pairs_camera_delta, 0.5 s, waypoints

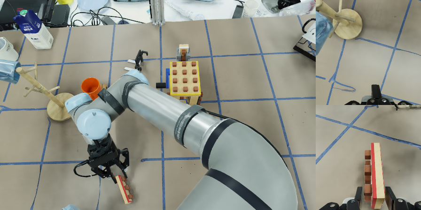R -134 256 719, 34 87 36, -90 41 -14, 37. L -542 -7 533, 5 42 91, 30 86 -41, 0. Camera 802, -5 -42 -91

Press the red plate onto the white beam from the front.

R: position x=-2 y=-11 z=-26 rotation rx=-0.2 ry=+0.5 rz=-0.2 grip=-36 | L: position x=-1 y=+0 z=+0 rotation rx=+0.1 ry=+0.0 rz=+0.1
